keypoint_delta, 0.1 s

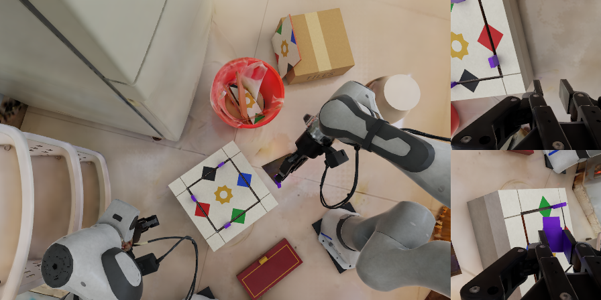R 219 893 27, -49 56 -66, -62 -76 -19, 21. L -171 843 -100, 23 97 9, -90 25 -35, 24. Camera 1100, 5 99 12, 100 -5 0

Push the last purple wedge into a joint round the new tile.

R482506496476479499513508499 L500500500504499502496501499
